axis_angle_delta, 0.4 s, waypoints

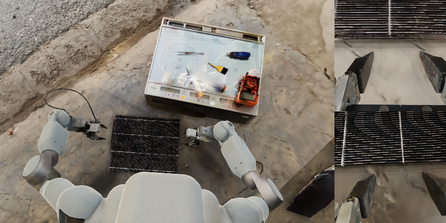R 373 -90 42, 0 58 -82, 100 0 0, 61. L 375 356 40, 0 -57 -82, -100 0 0, 60. Camera 72 -7 1523, 29 1 -96, 6 -100 0

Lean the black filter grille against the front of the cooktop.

right position: 0.2 0.2 -1.0; rotation: -0.86 -0.40 -0.32 0.1; gripper: 6.0
left position: 0.0 -0.6 -1.0; rotation: 0.28 -0.48 -0.83 0.2; gripper: 6.0
